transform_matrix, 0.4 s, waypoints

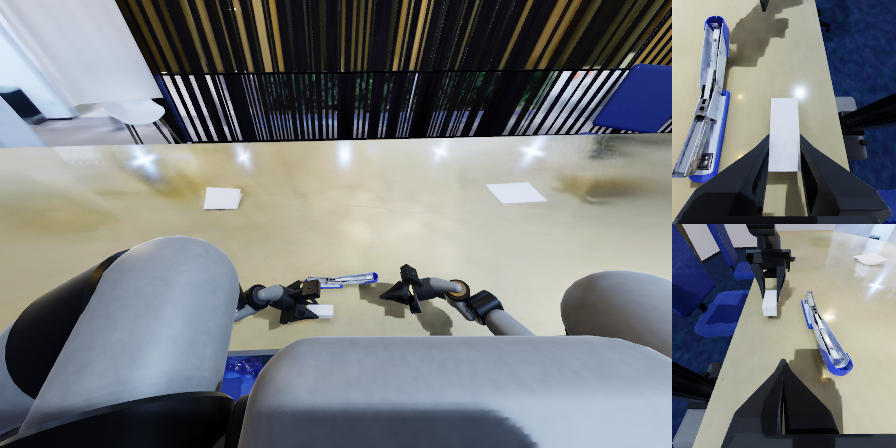R 364 -77 59, 0 92 -40, 100 0 -1, 0. L 333 121 36, 0 -70 -72, -100 -1 0, 31. Base. Camera 65 60 672, 69 0 -72, 0 -100 0
right matrix: 0.013 1.000 0.000 0.364 0.397 -0.005 0.918 -0.077 0.918 -0.012 -0.397 0.059; gripper: 0.000
left matrix: 0.008 -1.000 0.003 0.333 -0.717 -0.008 -0.697 0.121 0.697 0.004 -0.717 0.036; gripper: 0.031
base: 0.000 0.000 0.000

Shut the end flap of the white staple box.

right matrix: 0.019 1.000 -0.011 0.389 0.392 0.003 0.920 -0.128 0.920 -0.022 -0.392 0.047
left matrix: 0.008 -1.000 0.003 0.334 -0.717 -0.008 -0.697 0.121 0.697 0.004 -0.717 0.024; gripper: 0.020
